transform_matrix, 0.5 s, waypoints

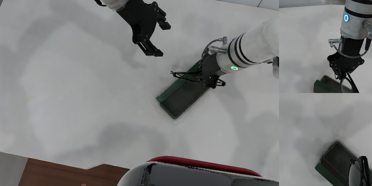R 395 -38 157, 15 27 -95, -98 -8 -18, 4. L 404 68 272, -2 -56 -83, -99 9 -4, 58. Camera 81 49 812, 34 6 -94, 18 -98 0
right matrix: 0.128 -0.980 0.154 0.395 -0.960 -0.084 0.266 -0.038 -0.248 -0.182 -0.952 0.157; gripper: 0.004
left matrix: -0.099 -0.995 -0.016 0.404 -0.822 0.091 -0.562 0.068 0.561 -0.043 -0.827 0.272; gripper: 0.058

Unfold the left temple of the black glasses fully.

right matrix: -0.123 -0.987 0.103 0.406 -0.943 0.149 0.298 -0.031 -0.310 -0.061 -0.949 0.164; gripper: 0.000
left matrix: -0.277 -0.961 0.010 0.419 -0.829 0.234 -0.508 0.046 0.486 -0.148 -0.861 0.276
